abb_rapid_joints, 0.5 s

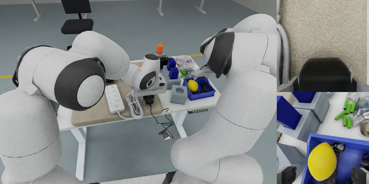R joints -24 18 -6 -116 33 125 -24, 536 -487 122, 17 38 -91, 33 -89 -31, 76. L joints -32 20 -9 -119 5 138 -2, 445 -133 81, -1 1 -100, 6 -100 -1, 49. Camera -119 -2 728, 69 -8 -72, -12 -99 0
T_ROB_R: MoveAbsJ [-24.2,17.6,-6.0,-115.7,32.9,125.3,-23.8], vmax, fine, tool0;
T_ROB_R: g_MoveTo 76.3;
T_ROB_L: MoveAbsJ [-32.2,20.0,-8.9,-118.7,4.7,137.7,-2.3], vmax, fine, tool0;
T_ROB_L: g_MoveTo 49.5;

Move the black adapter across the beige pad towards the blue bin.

T_ROB_R: MoveAbsJ [-24.6,17.7,-6.0,-116.0,33.3,124.6,-24.3], vmax, fine, tool0;
T_ROB_R: g_MoveTo 77.6;
T_ROB_L: MoveAbsJ [-32.6,22.5,-8.7,-116.8,5.3,138.8,-2.9], vmax, fine, tool0;
T_ROB_L: g_MoveTo 43.6;
